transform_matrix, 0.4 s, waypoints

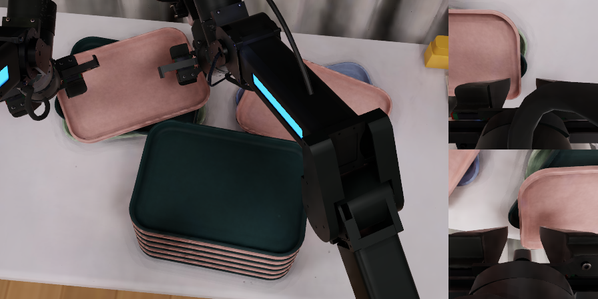R 566 21 69, 45 27 -85, -38 92 9, 39. L 499 251 68, 34 7 -94, -39 92 -7, 39. Camera 0 1 898, 44 -2 -90, 1 -100 3
right matrix: -0.808 -0.379 0.451 0.566 -0.282 0.921 0.269 0.021 -0.517 0.090 -0.851 0.069; gripper: 0.039
left matrix: -0.857 -0.390 0.337 0.499 -0.391 0.918 0.067 0.251 -0.335 -0.075 -0.939 0.068; gripper: 0.039

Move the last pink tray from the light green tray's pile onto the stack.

right matrix: -0.806 -0.381 0.454 0.568 -0.279 0.919 0.277 0.020 -0.523 0.097 -0.847 0.046; gripper: 0.040
left matrix: -0.856 -0.381 0.349 0.502 -0.390 0.920 0.047 0.244 -0.339 -0.096 -0.936 0.046; gripper: 0.040
